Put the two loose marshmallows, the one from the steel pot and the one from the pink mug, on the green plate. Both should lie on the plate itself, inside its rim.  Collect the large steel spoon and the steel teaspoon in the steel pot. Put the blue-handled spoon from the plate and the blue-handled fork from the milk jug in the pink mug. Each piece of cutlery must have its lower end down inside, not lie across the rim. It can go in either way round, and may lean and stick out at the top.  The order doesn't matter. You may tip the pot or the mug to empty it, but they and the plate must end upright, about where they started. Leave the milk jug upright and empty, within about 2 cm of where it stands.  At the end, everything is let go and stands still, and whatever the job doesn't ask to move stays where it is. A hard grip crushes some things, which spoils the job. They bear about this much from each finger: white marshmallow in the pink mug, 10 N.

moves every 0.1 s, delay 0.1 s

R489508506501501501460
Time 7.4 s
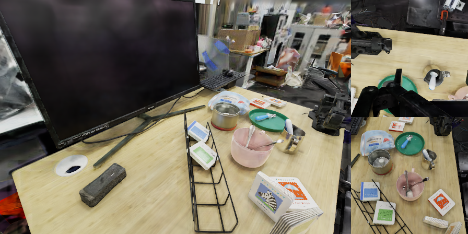C532 R637522371522597489441504419087e670444270

R478516512501501501460
R479516511501501500460
R480514511501501500463
R478512512501501502473
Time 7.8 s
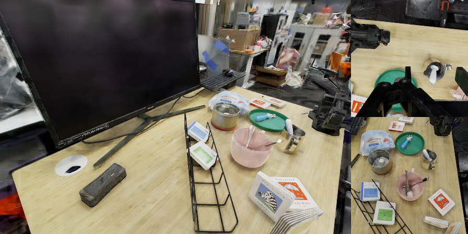C532 R630528375522597490440505420059e666443275

R473518514501501502483
R472521516501501501493
R472518516502502501500
R473516514
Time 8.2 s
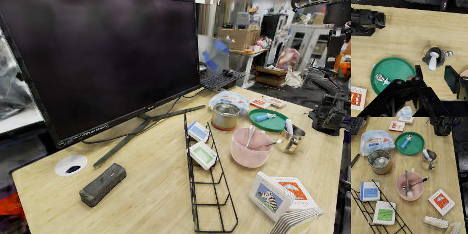C532 R618536381519598492438505422037e659442283

R473517515501501502500
R472518516
R474517516501502502500
R472518514502502501500
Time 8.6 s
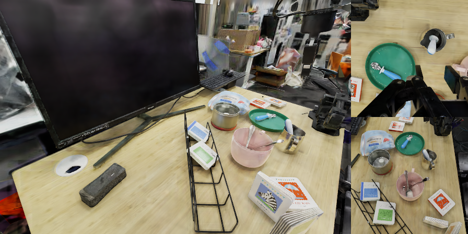C532 R607543387517598493437505423037e651443290

R472518515
R473518514501501501500
R472517516501502502500
R473518515502502502500
